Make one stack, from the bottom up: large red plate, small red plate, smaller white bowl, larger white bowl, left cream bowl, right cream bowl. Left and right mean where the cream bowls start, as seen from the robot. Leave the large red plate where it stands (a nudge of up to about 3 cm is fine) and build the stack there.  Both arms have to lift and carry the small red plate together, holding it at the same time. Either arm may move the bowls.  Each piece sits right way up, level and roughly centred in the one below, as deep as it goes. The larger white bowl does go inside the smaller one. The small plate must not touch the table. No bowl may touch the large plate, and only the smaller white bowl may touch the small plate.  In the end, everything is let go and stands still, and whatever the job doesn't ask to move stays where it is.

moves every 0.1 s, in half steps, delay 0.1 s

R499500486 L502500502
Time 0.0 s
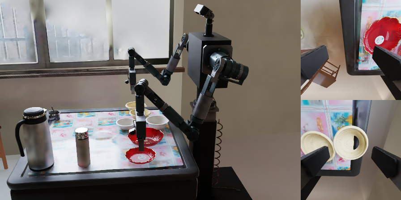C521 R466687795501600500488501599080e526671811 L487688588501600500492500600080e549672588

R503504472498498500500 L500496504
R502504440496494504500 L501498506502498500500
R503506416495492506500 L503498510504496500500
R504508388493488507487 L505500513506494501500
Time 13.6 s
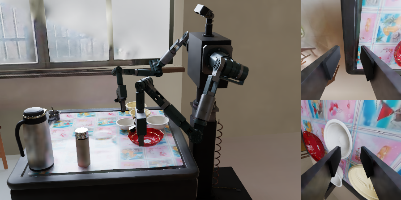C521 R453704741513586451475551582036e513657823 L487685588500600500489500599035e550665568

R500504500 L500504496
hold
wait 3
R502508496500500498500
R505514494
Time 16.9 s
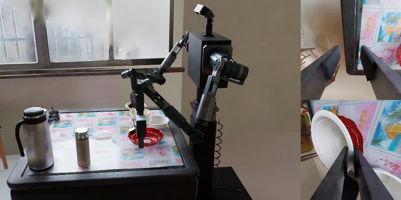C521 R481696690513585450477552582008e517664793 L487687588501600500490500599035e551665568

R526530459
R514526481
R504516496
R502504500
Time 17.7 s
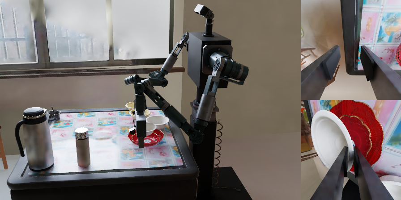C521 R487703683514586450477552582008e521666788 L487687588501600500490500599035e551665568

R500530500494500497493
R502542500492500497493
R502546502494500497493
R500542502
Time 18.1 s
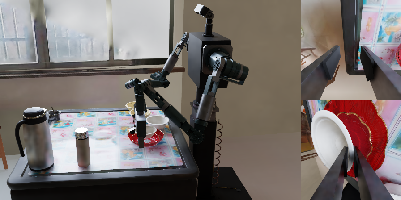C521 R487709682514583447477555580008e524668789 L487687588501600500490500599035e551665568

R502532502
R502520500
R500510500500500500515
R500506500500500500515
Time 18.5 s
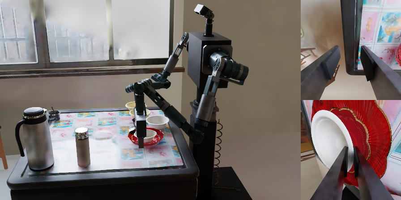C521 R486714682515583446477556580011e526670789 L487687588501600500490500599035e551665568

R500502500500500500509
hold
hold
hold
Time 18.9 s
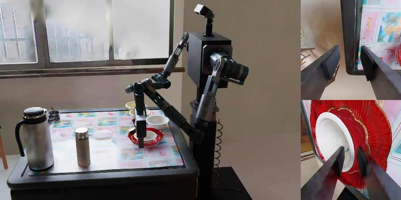C521 R486715682515583446477556580022e526670790 L487687588501600500490500599035e551665568

R497488508
R494476515
R492460535502492502500
R492448553504482502500
R492452574508464505510
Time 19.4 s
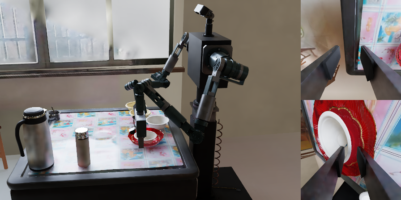C521 R487711687517583447475555580022e524669792 L487687588501600500490500599035e551665568

R495460590510450505510
R492468594509444507507
R494474592511442509500
R498478592511442511500e465468525
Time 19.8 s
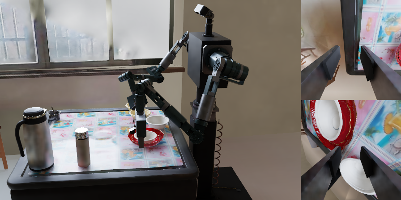C521 R486701706531587463443549566035e513661799 L487687588501600500490500599035e551665568

R500480595509442511500e475474530
R505492587505454509500
R508504581503464508500
R511518551504480504500
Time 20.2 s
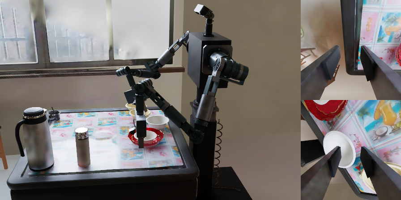C521 R487699725535591481418540541036e508656806 L487687588501600500490500599035e551665568

R512526521502494502500
R507514507
R502504504
hold
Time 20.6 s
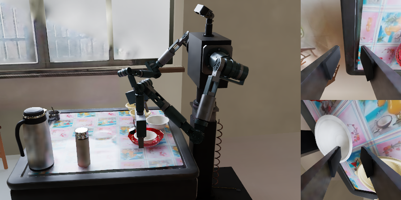C521 R489702730535592484416539537036e509657810 L487687588501600500490500599035e551665568

hold
R504508498
R506514499
R510530497500502498500
R515544495
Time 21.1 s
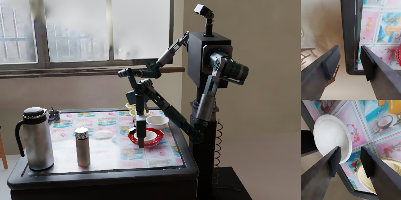C521 R490704730535592483415539537036e510657810 L487687588501600500490500599035e551665568

R519544494
R519540494
R513530495
R508520497
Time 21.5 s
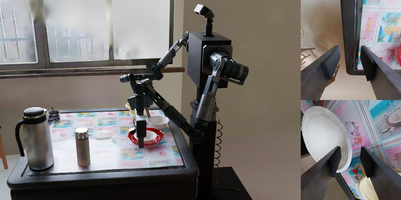C521 R493712729535592483416539537036e513660811 L487687588501600500490500599035e551665568

R504510498500500500464
R504504500500500500464
R502502500500500500486
R500502500500500500492
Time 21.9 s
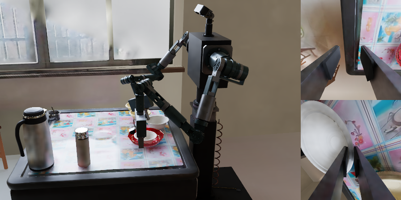C521 R494714728535592483416539537009e514661811 L487687588501600500490500599035e551665568

R500500500500500500492
R500500500500500500492
R500490500
R500480500
R500456500500504500492
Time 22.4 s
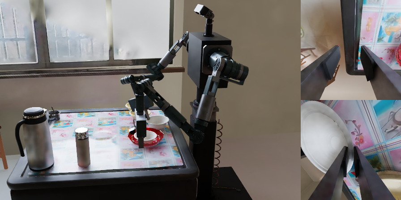C521 R494714728536592484416539537009e514661810 L487687588501600500490500599035e551665568

R498434498500508500492
R490426479500516500492
R486424460500520500492
R479436427498526502492
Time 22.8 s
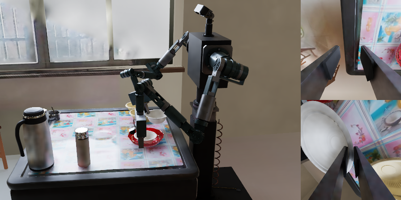C521 R493701726535592481420539545009e511659808 L487687588501600500490500599035e551665568

R474450403498530502492
R471464388500532500492e494492403
R470474384500534500492e500490400
R474486385498530500492
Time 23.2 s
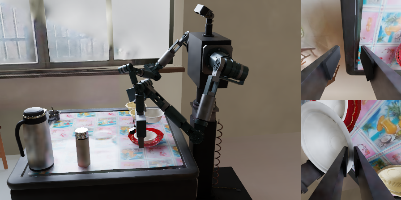C521 R487691706528592474432539563009e508656792 L487687588501600500490500599035e551665568

R473496389498526500492
R479512411498520500492
R485524432500514500492
R492528465500506500492
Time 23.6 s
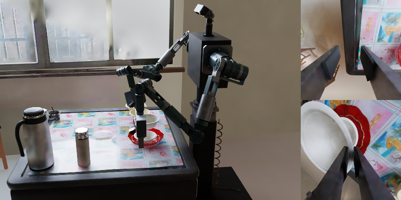C521 R482692685523592468445540573009e509653777 L487687588501600500490500599035e551665568

R500522484
R500514498
hold
hold
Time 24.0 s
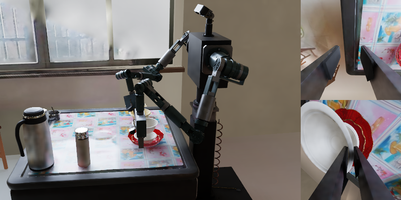C521 R480696682522592467446540574009e510653774 L487687588501600500490500599035e551665568

hold
R500512500
R500522498500500498492
R502540498498500496492
R502556500496500498492
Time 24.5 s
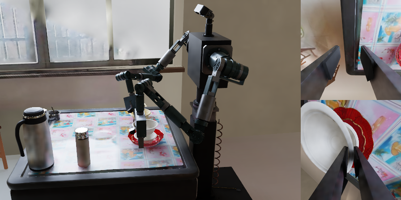C521 R480699682523592467446540574009e510653774 L487687588501600500490500599035e551665568

R504548502
R502532502
R500516500500500498514
R500506500500500498514
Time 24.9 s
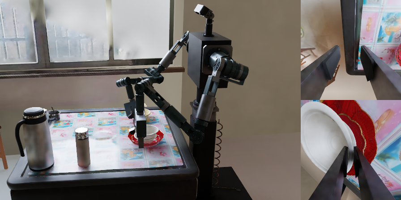C521 R481707682524591466446542573011e512656775 L487687588501600500490500599035e551665568

R500502500500500500509e491494509
Re491496509
hold
hold
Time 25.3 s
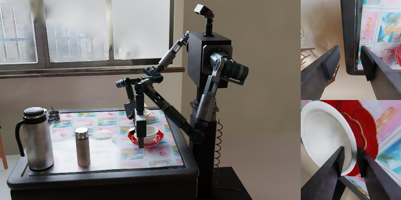C521 R481708682525591465446542573022e511655776 L487687588501600500490500599035e551665568

hold
R497486506
R493474509
R485462527
R480454540500496500500
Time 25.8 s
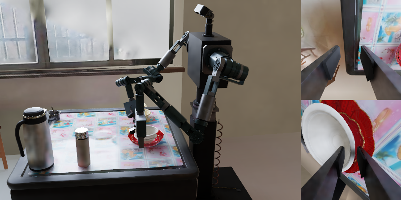C521 R481706683525591466446542573022e511655777 L487687588501600500490500599035e551665568

R472464575500490502500
R467476605500484502500
R462488629502480502511
R462492633502478502511
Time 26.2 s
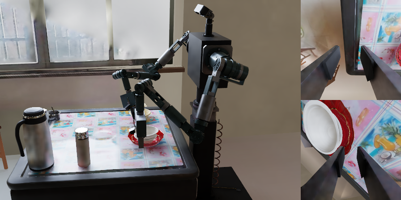C521 R475698701528591469439542567026e506653789 L487687588501600500490500599035e551665568

R462496633502476502506
R464498633502474500500
R466500635502474500500
R466500635502474502500e497488566
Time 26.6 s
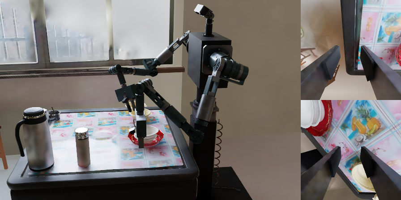C521 R468697729532591475426541554036e503651805 L487687588501600500490500599035e551665568

R468506635502476502500e503490563
R468508631502478502500
R475516620502484500500
R483524605502488500500
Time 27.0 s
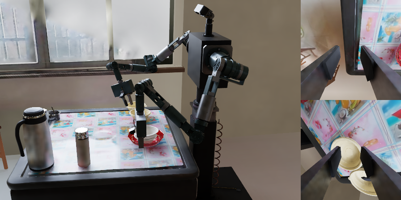C521 R462698756534592482417539540036e503648819 L487687588501600500490500599035e551665568

R493526564
R503526530
R505516511
R502506504
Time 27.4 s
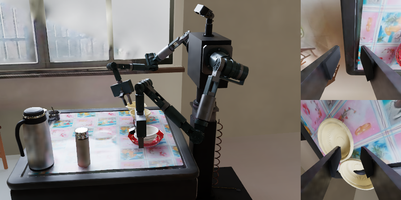C521 R460702768535592484415538537036e505647826 L487687588501600500490500599035e551665568

hold
hold
R502506498
R506514499
R513530495
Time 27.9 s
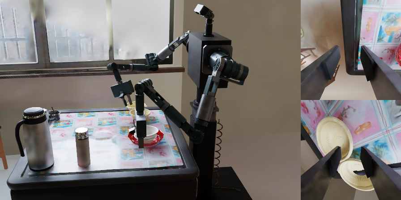C521 R460704768535592484415538537036e506648826 L487687588501600500490500599035e551665568

R517546494498500498500
R519546494
R519542494
R515532495
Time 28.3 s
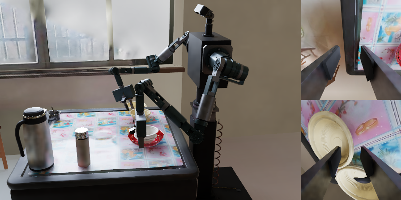C521 R463712767535592483416539537036e508651826 L487687588501600500490500599035e551665568

R510522497
R506510499500500500464
R502504498500500500464
R500502498500500500485
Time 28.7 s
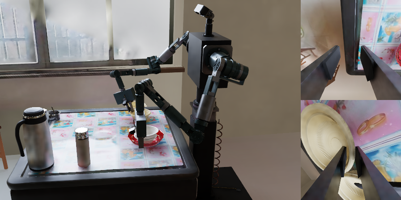C521 R465716767535592483416539537012e510652826 L487687588501600500490500599035e551665568

R500500500500502500492
R500500500500502500492
R500500500500500500492
hold
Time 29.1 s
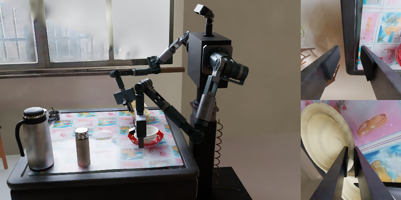C521 R465716766536592483416539537009e510653826 L487687588501600500490500599035e551665568

hold
R500492496
R503482490
R504454484500504500493
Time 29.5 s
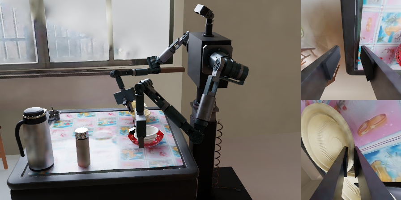C521 R466715766536592483416539537008e510652826 L487687588501600500490500599035e551665568

R504432480500506500493
R507422452500510502493
R514418425500514502493
R519428399498516502493
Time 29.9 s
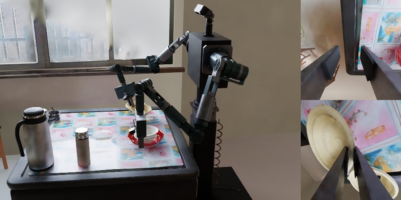C521 R468702759535592482419539543008e508651823 L487687588501600500490500599035e551665568

R520440385498518500493
R523450378498520500493e493514411
R523456376500522502494e498516407
R526462372498524500494
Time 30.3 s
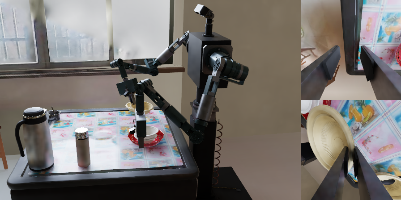C521 R471690738531592477425539553007e505652811 L487687588501600500490500599035e551665568

R526466372498522500494
R526470372498520500494
R528472370498520500494
R527486374500518500494
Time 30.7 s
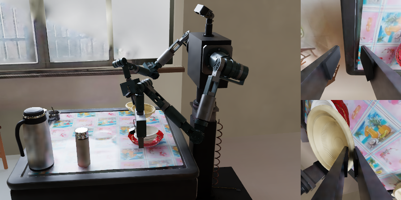C521 R477683708526592470437540567007e506653790 L487687588501600500490500599035e551665568

R527496376500516500494
R522516402498510500494e521496432
R517534429498506500494
R512534463
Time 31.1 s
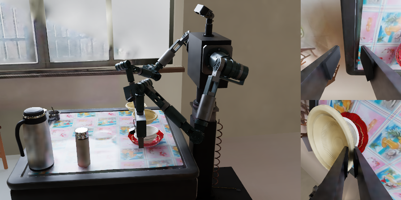C521 R480684686522592467445540573007e508651775 L487687588501600500490500599035e551665568

R507526487
R502514498
R500504500
hold
